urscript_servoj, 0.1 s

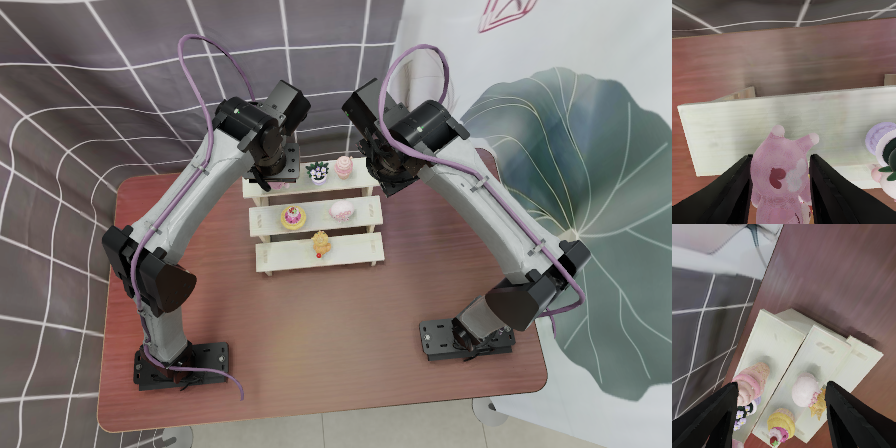R joints 34 94 104 -82 12 98, 302 -146 276, 35 -1 -94, -85 -42 -31, 55. L joints -39 118 120 -84 -7 -33, 339 59 211, 19 0 -98, -9 -100 -1, 35. Camera -31 -33 941, 32 -2 -95, -10 -100 -1
servoj([0.5983, 1.6442, 1.8067, -1.4384, 0.2087, 1.7081]) # right
rq_move(98) # right
servoj([-0.6781, 2.0516, 2.1019, -1.4670, -0.1156, -0.5811]) # left
rq_move(156) # left

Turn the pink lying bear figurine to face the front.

servoj([-0.6345, 2.0787, 2.0987, -1.4701, -0.0040, 0.0596]) # left
rq_move(176) # left
